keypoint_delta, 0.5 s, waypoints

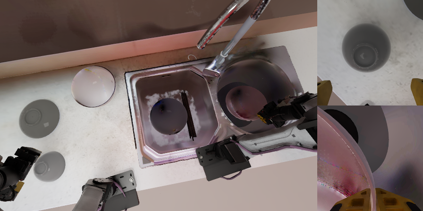R 481 756 124, -8 99 7, 60 10 -79, 4. L -424 562 -82, -15 99 6, 39 0 92, 86. Camera 699, 0 97 23, 100 0 0

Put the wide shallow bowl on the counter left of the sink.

R433314451450478534450488551 L500500500498499496501500504
